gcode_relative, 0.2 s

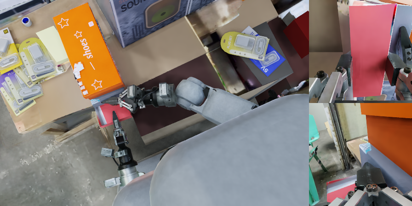R 354 145 89, 33 92 -20, 94 -33 -1, 0. L 310 128 28, 99 -13 2, -2 0 100, 38. Camera 105 62 1060, 18 -8 -98, -39 -92 0

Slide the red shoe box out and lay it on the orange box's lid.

T1 G91 G1 X1.1 Y-0.6 Z2.4
T2 G91 G1 X-3.1 Y-0.7 Z3.0 A-0.1 B-0.4 C0.1 S0.4
